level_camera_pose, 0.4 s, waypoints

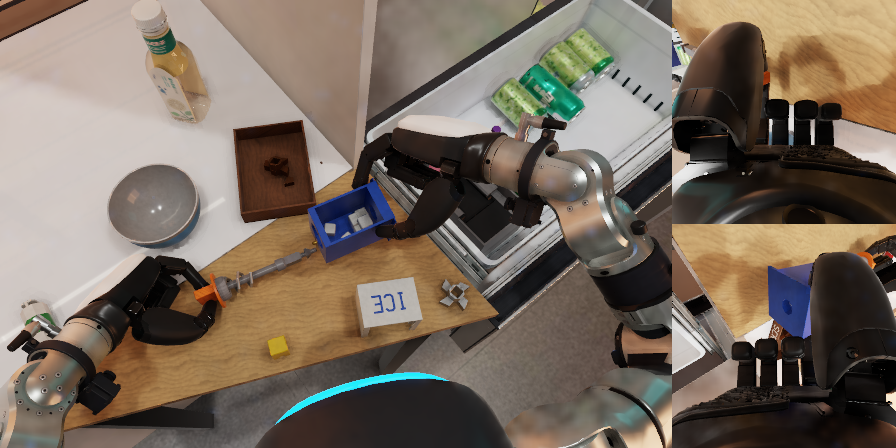R 46 504 256, -85 39 -36, -41 -6 91, 53, tips -66 65 189, -70 136 195, -56 85 122, -74 95 117, -93 101 109. L -166 591 160, 78 58 25, 38 -13 -91, 12, tips -24 -81 192, -25 -114 197, -29 -83 134, -49 -88 131, -70 -93 128. Camera 630, 0 91 41, 100 0 0
R512626314415539464459494591053t500500500i500500500m500500500r500500500l500500500 L458648290578558525538487409012t500500500i500500500m500500500r500500500l500500500

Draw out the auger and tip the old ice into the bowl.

R494610312419548466447466578038 L458648290578558525538488408000
